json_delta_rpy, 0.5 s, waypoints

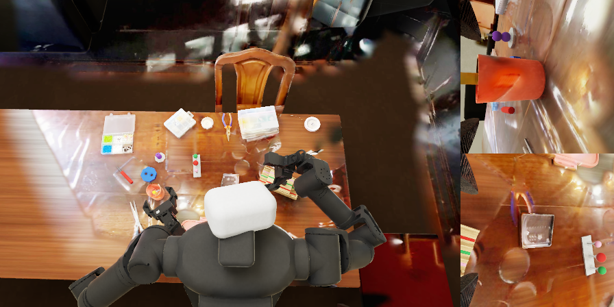R 341 -119 138, 2 52 -85, 100 -5 0, 92. L 269 359 89, 68 52 -53, -61 79 -1, 92. Camera -5 8 1345, 35 1 -94, 2 -100 -1

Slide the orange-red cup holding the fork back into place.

{"right": {"position": {"x": 0.1, "y": 0.0, "z": 0.1}, "rotation": {"roll": 0.0, "pitch": -0.1, "yaw": -0.1}}, "left": {"position": {"x": 6.8, "y": 5.7, "z": -5.0}, "rotation": {"roll": 0.0, "pitch": -0.1, "yaw": 0.1}}}
